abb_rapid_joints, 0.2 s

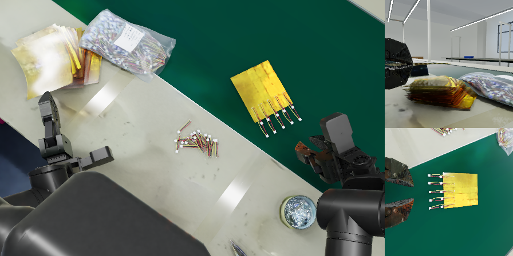R joints -20 -27 32 -88 12 43 51, 469 -149 108, 24 44 -87, 88 -48 0, 23. L joints 28 16 -22 -85 -16 47 73, 184 435 103, 62 78 -9, -5 -7 -100, 1. Camera 155 -38 1164, 17 12 -98, 60 -80 0
T_ROB_R: MoveAbsJ [-19.5,-26.6,31.6,-87.8,11.8,43.1,51.2], vmax, fine, tool0;
T_ROB_R: g_MoveTo 23.3;
T_ROB_L: MoveAbsJ [28.3,16.5,-21.9,-84.5,-15.9,46.6,72.6], vmax, fine, tool0;
T_ROB_L: g_MoveTo 1.1;

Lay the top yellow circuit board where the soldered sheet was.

T_ROB_R: g_MoveTo 24.1;
T_ROB_L: MoveAbsJ [29.2,16.8,-23.1,-85.3,-17.1,46.7,72.8], vmax, fine, tool0;
T_ROB_L: g_MoveTo 0.0;
